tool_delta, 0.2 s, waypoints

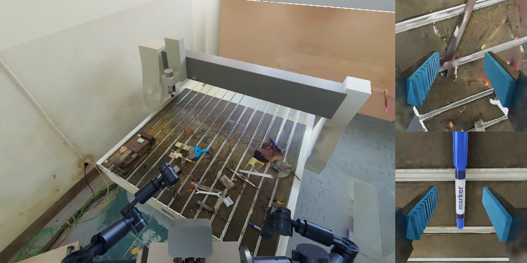R 356 1211 339, -9 99 5, -51 0 -86, 45. L -205 1130 608, 0 97 25, 73 -17 66, 43. Camera 1257, -2 72 69, 100 3 0

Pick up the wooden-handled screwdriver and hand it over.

R499500486500500500499 L500500500500500500499
